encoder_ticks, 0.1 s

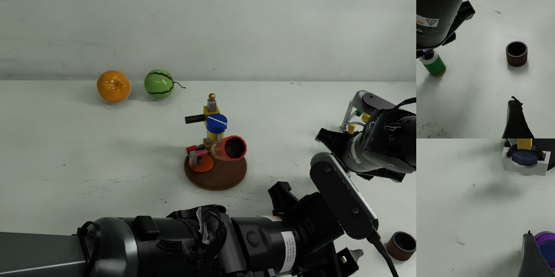R joints 16 110 -65 -52 23 93, 461 -237 73, 61 -15 -78, -48 -85 -22, 23. L joints -59 102 -62 22 -4 -6, 251 -141 152, 39 -75 -53, -92 -34 -19, 42. Camera 18 28 527, 74 -2 -67, -1 -100 1
2225,3300,1306,1456,2312,3105,23,1374,3208,1341,2297,1998,1979,42

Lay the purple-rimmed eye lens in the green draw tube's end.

2226,3300,1312,1451,2312,3105,0,1374,3208,1341,2297,1998,1979,42
